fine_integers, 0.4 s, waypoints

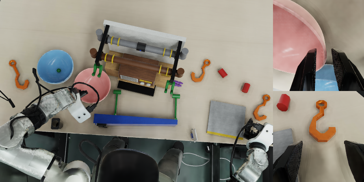R 255 -417 29, 82 -27 -51, -32 -95 -1, 57. L 266 235 53, 30 3 -95, -62 77 -17, 21. Camera 77 -5 940, 26 3 -97, 13 -99 0
25534,-41691,2908,25661,-4297,14648,5681,26621,23505,5323,-9746,26662,-1104,2130

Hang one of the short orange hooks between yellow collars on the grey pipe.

26102,-42011,3759,27177,-4483,12126,5566,25436,22873,8699,-9147,26681,-1157,2136
